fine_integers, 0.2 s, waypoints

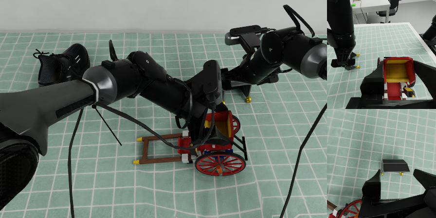R 510 -165 80, 42 7 -90, 19 -98 1, 96. L 323 -76 145, -3 -78 -63, -100 8 -4, 72. Camera 12 52 577, 63 -1 -77, -1 -100 1
50962,-16515,7979,-30177,-2853,-6833,9599,32329,-7607,14520,16057,-17693,8128,7194

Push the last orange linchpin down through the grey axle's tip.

51040,-16425,7989,-30135,-2776,-6680,9710,31761,-7707,13657,15846,-17408,7883,3055
